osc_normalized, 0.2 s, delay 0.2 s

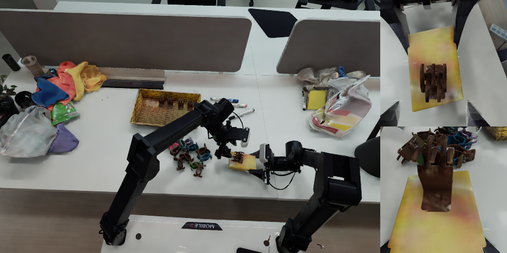R 287 -180 53, 14 92 -37, 99 -16 -2, 60. L 302 -111 121, -19 -56 -80, -96 28 4, 50. Camera -113 45 896, 56 2 -83, 5 -100 1

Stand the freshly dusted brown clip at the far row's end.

[0.000, 0.000, 0.000, 0.000, 0.000, 0.000, 0.52, -0.014, -0.081, -0.082, -0.006, -0.004, 0.011, -0.14]
